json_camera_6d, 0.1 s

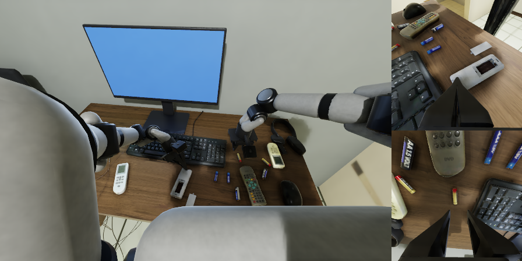R 183 76 684, 0 70 72, -100 5 -5, 35. L -42 151 643, 56 82 5, -72 52 -45, 0. Base. Camera 597, -1 -70 -72
{"right": {"position": [0.183, 0.076, 0.684], "rotation": [0.064, 0.716, -0.695, -0.998, 0.045, -0.046], "gripper": 0.035}, "left": {"position": [-0.042, 0.151, 0.643], "rotation": [0.400, -0.222, -0.889, -0.722, 0.522, -0.455], "gripper": 0.000}, "base": [0.000, 0.000, 0.000]}

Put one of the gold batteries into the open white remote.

{"right": {"position": [0.190, 0.082, 0.690], "rotation": [0.075, 0.718, -0.692, -0.997, 0.055, -0.051], "gripper": 0.025}, "left": {"position": [-0.046, 0.160, 0.642], "rotation": [0.420, -0.231, -0.878, -0.725, 0.495, -0.478], "gripper": 0.000}, "base": [0.000, 0.000, 0.000]}
